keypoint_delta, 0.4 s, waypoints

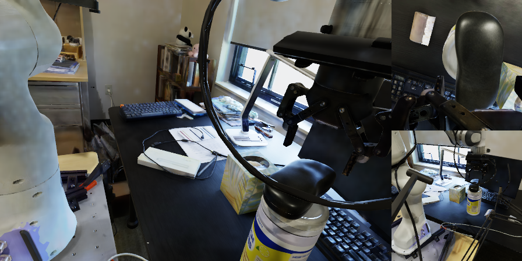R 212 162 293, 1 100 -1, -65 1 76, 88. Camera 455, 6 43 90, 99 -14 0

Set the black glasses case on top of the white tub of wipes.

R495487502500501496495500504
